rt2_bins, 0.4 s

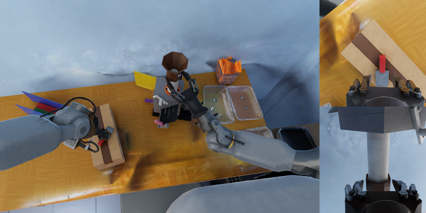R 579 -83 289, 85 44 30, -46 89 1, 70. L 421 224 139, 17 -10 -98, 54 84 0, 49. Camera 103 34 990, 44 -6 -90, -13 -99 0

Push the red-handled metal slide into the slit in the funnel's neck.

0 128 128 128 128 128 128 50 130 128 123 128 128 128 117
